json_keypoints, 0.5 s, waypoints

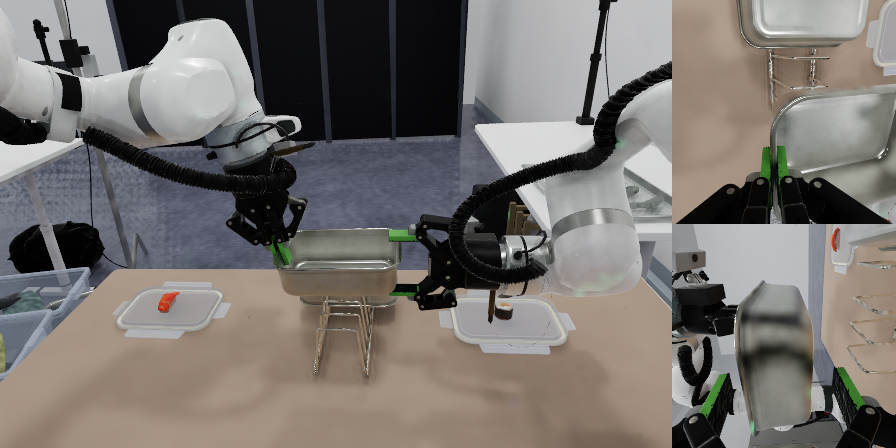R 493 -93 195, 6 100 0, 0 1 -100, 90. L 505 72 206, -2 -22 -98, -6 -97 22, 6. Camera -138 -65 557, 90 7 -42, 5 -100 -5
{"right": {"points": [485.3, -212.8, 194.2, 493.2, -93.3, 250.0, 492.6, -92.8, 139.6]}, "left": {"points": [507.7, 98.1, 322.9, 504.3, 58.8, 208.8, 506.0, 84.4, 203.0]}}

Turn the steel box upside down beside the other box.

{"right": {"points": [486.1, -211.7, 193.6, 493.9, -92.1, 227.5, 493.5, -91.8, 160.7]}, "left": {"points": [507.4, 98.0, 322.8, 504.4, 61.8, 208.0, 505.7, 81.4, 203.5]}}
